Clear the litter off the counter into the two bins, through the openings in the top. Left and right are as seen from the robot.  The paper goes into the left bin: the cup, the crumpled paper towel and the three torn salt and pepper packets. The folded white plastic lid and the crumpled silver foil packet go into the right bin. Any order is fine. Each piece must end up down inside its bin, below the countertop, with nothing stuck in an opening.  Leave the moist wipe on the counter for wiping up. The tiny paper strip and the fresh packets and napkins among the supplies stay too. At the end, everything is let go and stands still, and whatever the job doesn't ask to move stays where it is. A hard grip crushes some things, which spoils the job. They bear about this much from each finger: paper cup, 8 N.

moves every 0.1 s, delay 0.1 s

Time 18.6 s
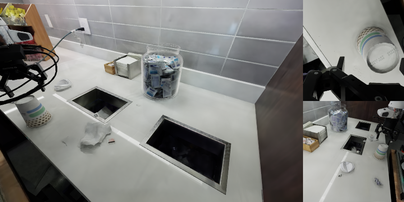C537 R386572345503600497409501458089e324458256

R486498499503503503500
R487498502502501503500
R488498503502501504500
R488498503501500504500
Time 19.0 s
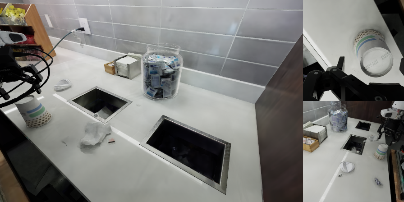C537 R385572344503600498408502460089e321461252

R490498503501500503500
R493498502
R497498501
hold
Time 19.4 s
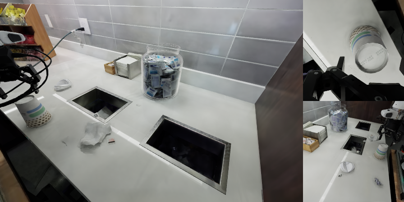C537 R382571345501600499409500460089e321462251

hold
hold
hold
hold
R499508501500500500491
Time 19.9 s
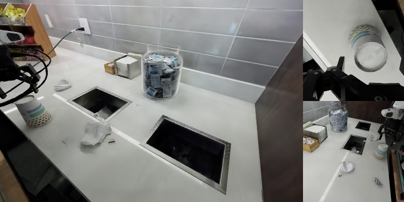C537 R382571345501600499408500460089e321462250

R498515501500500500491
R498519501500500500494
R500520503
R501518504
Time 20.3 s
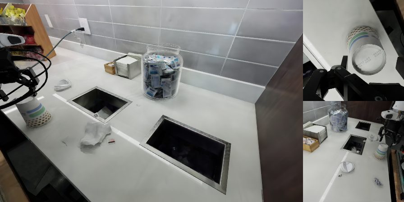C537 R381574344500600499408499460080e322461251

R502515505
R502512505
R502510506
R502509506501500499485
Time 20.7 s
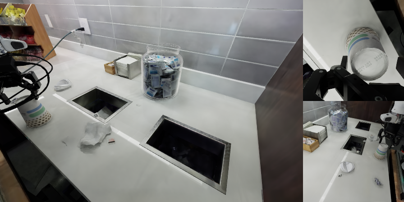C537 R381577344499600498408499460081e323460253

R502510506501500499485
R502511505501500499487
R501512505
R501512505
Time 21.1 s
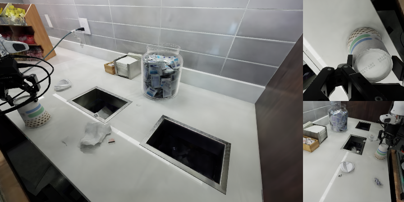C537 R381578344499600498408498460065e324459254

R501512505e488495523
R502512505e476497530
R505512503501498497500
R510510500501498497500
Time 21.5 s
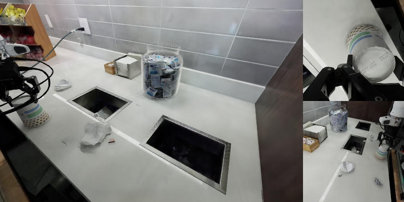C537 R379580345498600499408497461065e321458258

R511508499501498497500
R510505499501498497500e493499513
R509503500501498497500e501498505
R508502500501498497500e505497502
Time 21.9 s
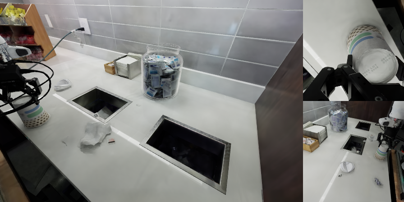C537 R380582345498600499408498461066e314459264

R508502500501498497500e506497502
R507502500500498497500e506497502
R505503499e506497501
R503503499
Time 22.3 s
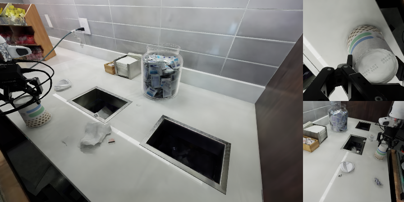C537 R381582346500600500408500460066e313459265

R502503498
R502502498e507497500
R501502498e508497499
hold
